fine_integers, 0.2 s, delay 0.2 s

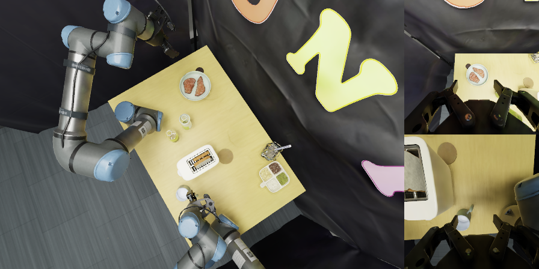R 96 -196 192, 9 0 -100, -6 -100 -1, 88. L 373 479 427, 46 -1 -89, 2 -100 2, 88. Camera 224 -31 1158, 8 13 -99, 86 -51 0
9571,-19604,19200,-31308,902,-1480,8760,37275,47929,42730,30337,309,7462,8760

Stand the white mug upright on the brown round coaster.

3461,-13535,13645,-31338,1337,-83,8760,37275,47930,42731,30337,309,7462,8760
